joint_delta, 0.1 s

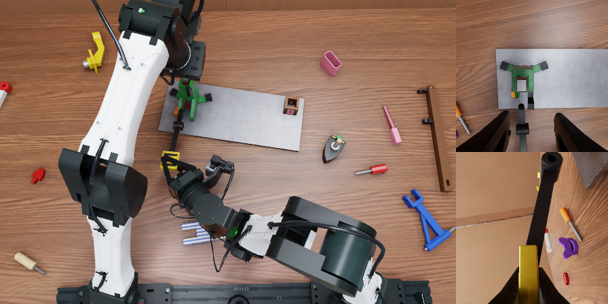R joints 64 116 42 67 25 100, 280 153 119, 78 62 -12, -17 2 -99, 11. L joints -18 125 132 -80 1 -7, 456 108 203, 26 -10 -96, -19 -98 5, 36. Camera 27 32 912, 33 -1 -95, -2 -100 0

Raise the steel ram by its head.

R511544517521544518489 L504521494510477509499
